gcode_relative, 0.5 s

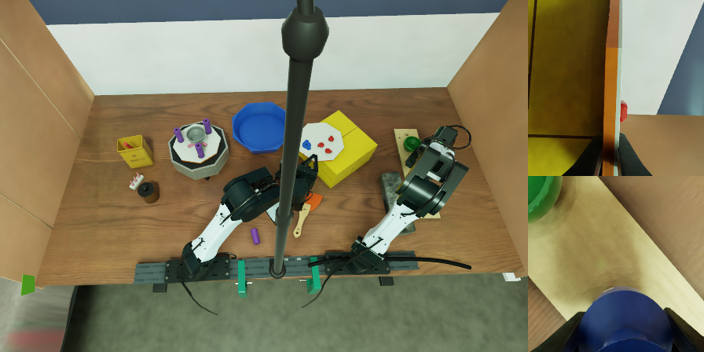R 321 -533 52, 28 -26 -92, -71 -70 -2, 44. L 340 -140 114, 90 -44 0, 0 1 100, 8. Camera -189 46 992, 47 -1 -88, -4 -100 0

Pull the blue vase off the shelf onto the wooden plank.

T1 G91 G1 X-0.3 Y0.0 Z-0.1 A0.2 B0.0 C-0.3 S28.4
T2 G91 G1 X0.0 Y0.0 Z0.0 A0.0 B0.0 C0.0 S0.0
